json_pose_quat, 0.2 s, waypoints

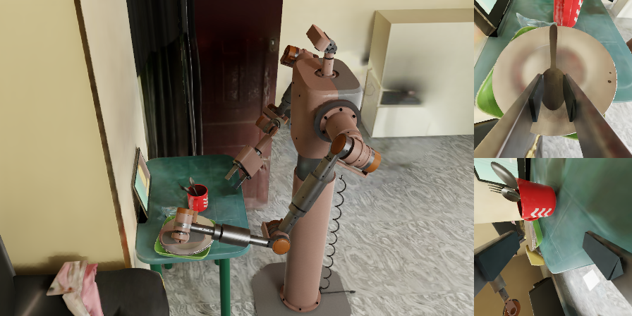R 350 -28 86, 69 51 -52, -41 -31 -86, 77. L 552 288 84, -4 -71 -70, -100 2 3, 23. Camera 499 1557 1298, -9 -82 -56, -99 11 0
{"right": {"position": [0.350, -0.028, 0.086], "rotation": [0.438, -0.779, 0.389, -0.224], "gripper": 0.077}, "left": {"position": [0.552, 0.288, 0.084], "rotation": [0.287, 0.650, -0.653, 0.260], "gripper": 0.023}}

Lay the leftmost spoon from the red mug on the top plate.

{"right": {"position": [0.351, -0.027, 0.086], "rotation": [0.438, -0.780, 0.386, -0.227], "gripper": 0.078}, "left": {"position": [0.551, 0.287, 0.067], "rotation": [0.289, 0.654, -0.651, 0.257], "gripper": 0.000}}
